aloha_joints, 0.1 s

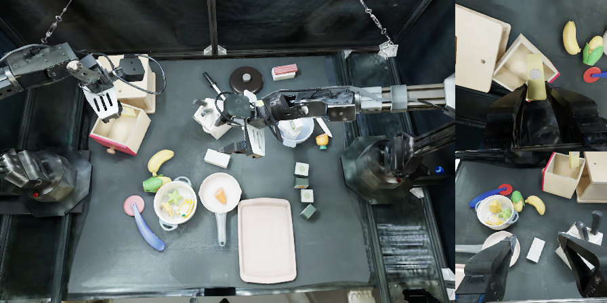R joints -12 -9 31 33 19 -41, 45 -14 204, -4 78 -62, 100 6 2, 59. L joints 33 -19 29 -1 76 9, 139 255 182, 2 -7 -100, -92 -40 1, 25. Camera -236 -19 891, 33 -2 -94, -4 -100 0
[0.579, -0.337, 0.510, -0.022, 1.334, 0.163, 0.41, -0.206, -0.156, 0.537, 0.571, 0.333, -0.708, 0.98]

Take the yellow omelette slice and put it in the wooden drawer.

[0.604, -0.344, 0.532, -0.021, 1.328, 0.174, 0.18, -0.212, -0.163, 0.534, 0.579, 0.327, -0.697, 1.00]
